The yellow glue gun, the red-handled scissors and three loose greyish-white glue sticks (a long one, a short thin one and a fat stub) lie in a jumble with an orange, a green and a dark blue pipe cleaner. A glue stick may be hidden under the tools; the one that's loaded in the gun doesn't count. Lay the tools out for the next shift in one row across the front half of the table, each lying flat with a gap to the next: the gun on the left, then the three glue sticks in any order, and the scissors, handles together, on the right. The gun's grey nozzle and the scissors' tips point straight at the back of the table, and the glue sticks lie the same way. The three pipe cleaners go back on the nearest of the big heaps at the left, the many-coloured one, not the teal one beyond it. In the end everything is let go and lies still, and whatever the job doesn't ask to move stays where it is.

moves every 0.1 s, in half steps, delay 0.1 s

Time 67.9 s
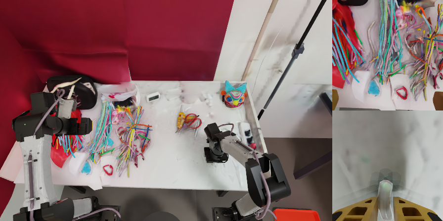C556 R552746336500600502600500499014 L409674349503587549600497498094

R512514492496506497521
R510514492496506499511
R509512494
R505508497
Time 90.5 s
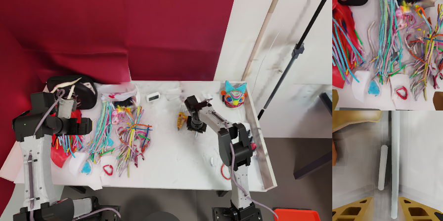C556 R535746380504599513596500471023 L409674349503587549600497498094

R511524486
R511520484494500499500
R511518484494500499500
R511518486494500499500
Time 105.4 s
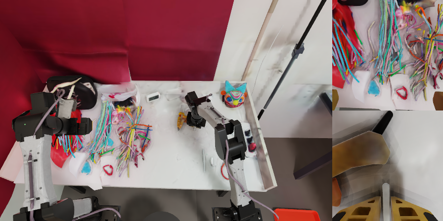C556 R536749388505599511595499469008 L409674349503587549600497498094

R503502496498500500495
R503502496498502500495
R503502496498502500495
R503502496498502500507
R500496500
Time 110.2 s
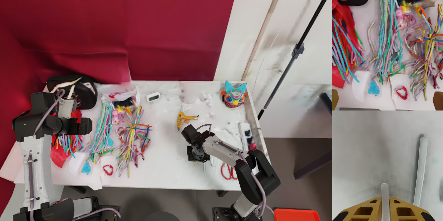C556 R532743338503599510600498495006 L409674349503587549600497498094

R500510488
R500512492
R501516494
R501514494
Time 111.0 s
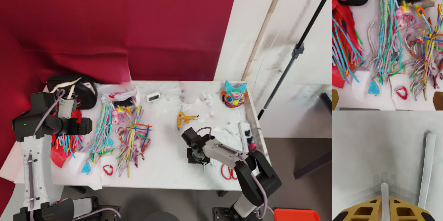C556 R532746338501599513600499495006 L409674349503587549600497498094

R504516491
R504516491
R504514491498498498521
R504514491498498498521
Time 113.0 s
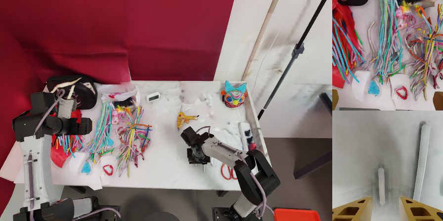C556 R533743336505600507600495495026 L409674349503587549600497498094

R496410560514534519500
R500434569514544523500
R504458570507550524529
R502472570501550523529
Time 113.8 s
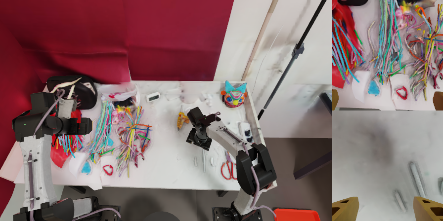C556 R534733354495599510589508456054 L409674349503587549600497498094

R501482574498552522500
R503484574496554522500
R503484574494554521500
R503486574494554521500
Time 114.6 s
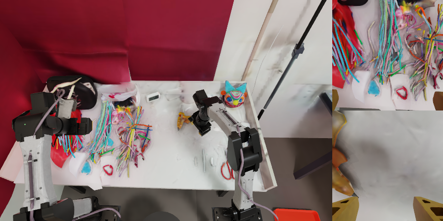C556 R535732376485599509553515416054 L409674349503587549600497498094

R505486575492554521500
R505488577492552521500
R507490573490552520500
R509492567490548518500
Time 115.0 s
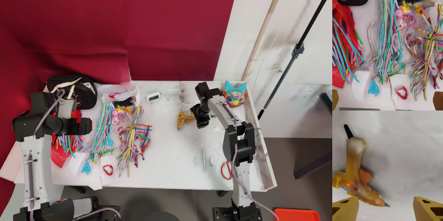C556 R535732388480598508528514405054 L409674349503587549600497498094

R506494552492540517500
R504500540493530513500
R502504531494522511500
R503508527496518509500
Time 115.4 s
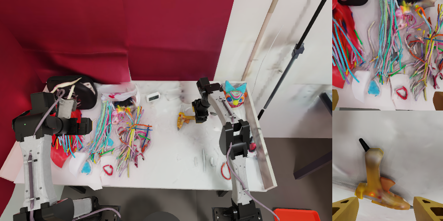C556 R535734395476597507510510401054 L409674349503587549600497498094

R505510524496516507500
R508506520496514507500
R508504520496512507500
R509504518497512505500
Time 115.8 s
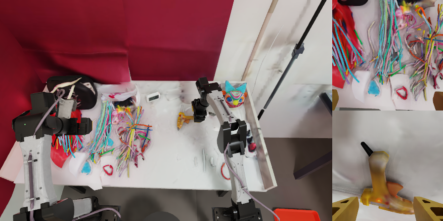C556 R534737398475597506503507400054 L409674349503587549600497498094

R508506520497512505500
R509500516499510506500
R510496512501506506500
R511492508501504504500
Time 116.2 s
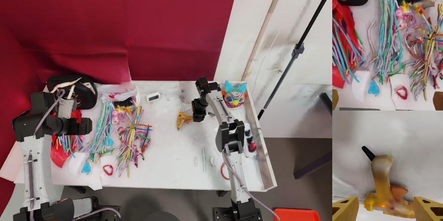C556 R534739399475597505500505400054 L409674349503587549600497498094

R511492506
R509492506
R509490508
R509492508
R505496505
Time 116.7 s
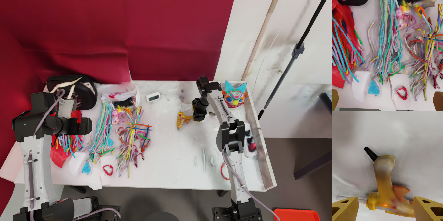C556 R535738400474596506498506400054 L409674349503587549600497498094

hold
R498504498
R498504498
R498504498
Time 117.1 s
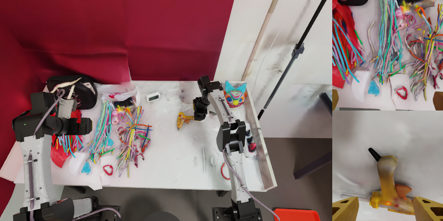C556 R536737400473596507498506400054 L409674349503587549600497498094

hold
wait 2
R496520497496500499500
R495542497494500499500
R493552496492500498500
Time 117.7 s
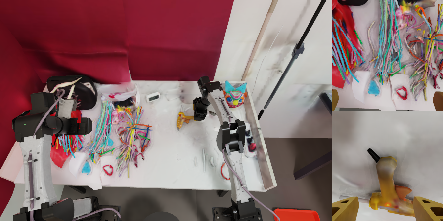C556 R536739400473596506498505400054 L409674349503587549600497498094

R491554496492500498500
R491544496
R490534498
R492524498
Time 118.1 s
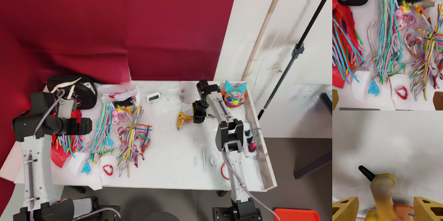C556 R536746400474596503497502400054 L409674349503587549600497498094

R492520498
R491518496
R491518496
R491516494
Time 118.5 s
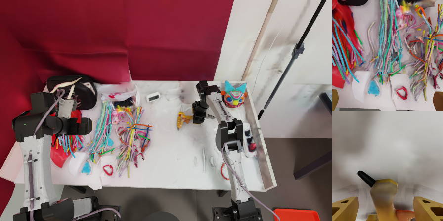C556 R536747400474596503496502400054 L409674349503587549600497498094

R491512496
R491510496
R491508496
R491508496500498500495
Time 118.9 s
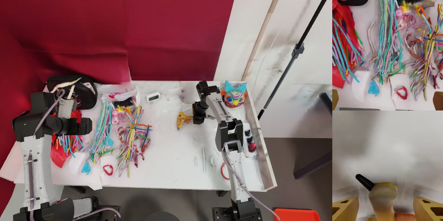C556 R536748400474596503496502400054 L409674349503587549600497498094

R491508496500498500495
R493502496500498500491
R494498499500498500491
R496498499500500498491
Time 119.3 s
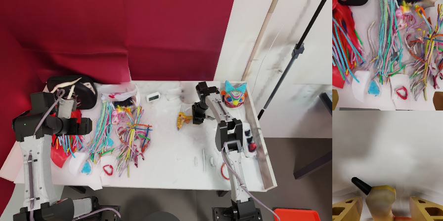C556 R535749400473596502497501400045 L409674349503587549600497498094

R500498500502500498491
R504498503502500498491
R506498501500500500491
R504498503500500500491
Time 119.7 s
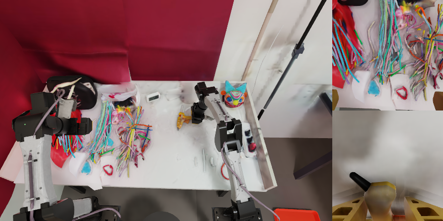C556 R534749400473596502497501400035 L409674349503587549600497498094

R504498503502500500495
R504498503502500500495
R503494505502500500495
R502490509502500500506
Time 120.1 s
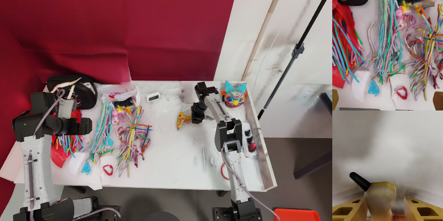C556 R534749400473596502497501400035 L409674349503587549600497498094

R501482513
R500474518
R501462516508500502500
R501452515510500502500
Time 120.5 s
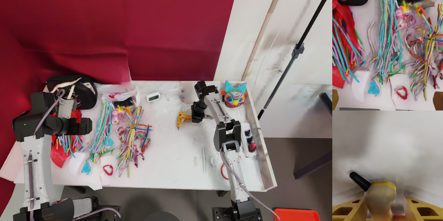C556 R534748401474597501497501400035 L409674349503587549600497498094

R507434497510500502500
R509412494515500505500
R507418493513500505500
R505414505517500506500
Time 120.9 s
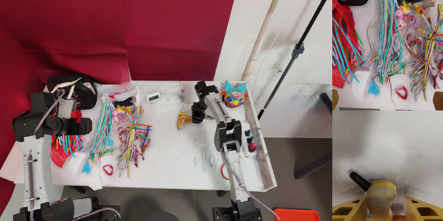C556 R534747398475597500497499400035 L409674349503587549600497498094

R504426511515500505500
R505444507511500504500
R505448507511500504500
R505448507511500504500
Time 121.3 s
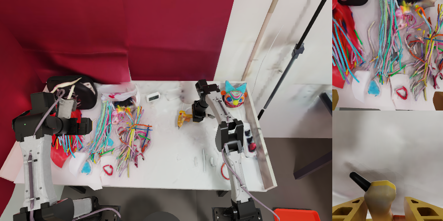C556 R534743399474597503497502400035 L409674349503587549600497498094

R505452507509500504500
R503464507507500504500
R499482504
R498492502
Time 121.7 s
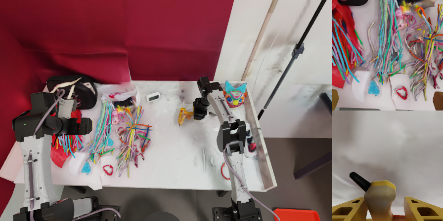C556 R535738399473596506497506400035 L409674349503587549600497498094

R496492501
R498494502
R497496504
hold
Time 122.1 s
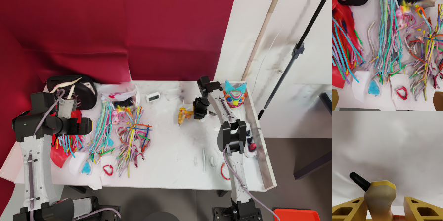C556 R535737400472596507497506400035 L409674349503587549600497498094

hold
R500504500
R500506498
R500506500
R500506500
R500504500
R500504500
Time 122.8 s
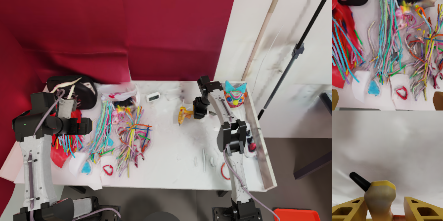C556 R535736400472596507497507400035 L409674349503587549600497498094

R500506498
R500508498
R500508498
R495508487503484495500
R488508477506468491500
R483504466509456488500
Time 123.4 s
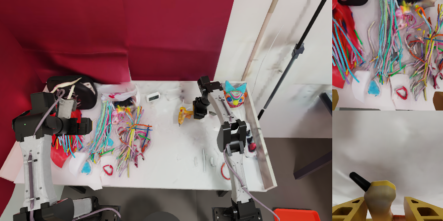C556 R535737399472596506500506400035 L409674349503587549600497498094

R480488467515450485500
R472478466517446485500
R472478466517444485500
R477486465516444483500
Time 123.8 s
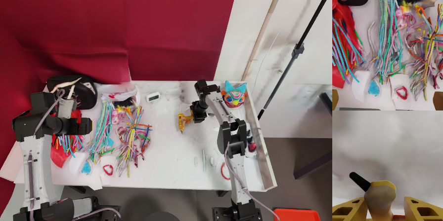C556 R533738394476597504523510403035 L409674349503587549600497498094

R481492463514444482500
R481494463514444482500
R481492465514444482500
R481490465513444484500
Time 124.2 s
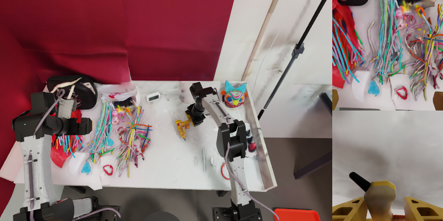C556 R529738389480598503548512413035 L409674349503587549600497498094

R481488465513442484500
R481490465511442484500
R481492465511442484500
R481492465511442484500
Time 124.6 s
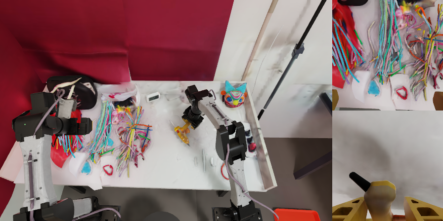C556 R526737383485599502571512430035 L409674349503587549600497498094

R483492464510442484500
R483492466510444484500
R483492466510444484500
R485494464508444483500
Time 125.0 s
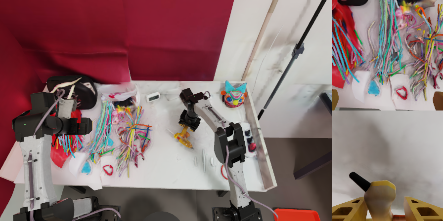C556 R523737378489599501588510453035 L409674349503587549600497498094

R485494462508442483500
R485494462508442483500
R485492462507442485500
R485492464505442485500
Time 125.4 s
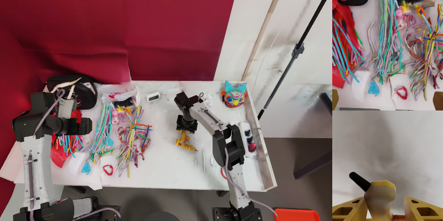C556 R519737373495600500598505479035 L409674349503587549600497498094

R485494464505442485500
R488496461503442484500
R489496457502442482500
R488494459501442484500
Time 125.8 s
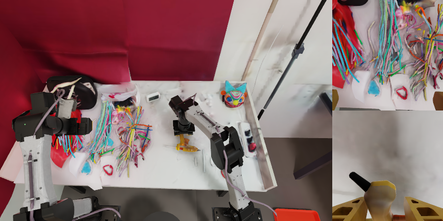C556 R516737368499600501600501507035 L409674349503587549600497498094

R488494459501442484500
R490494459501444484500
R490494459499444484500
R490494459499442484500
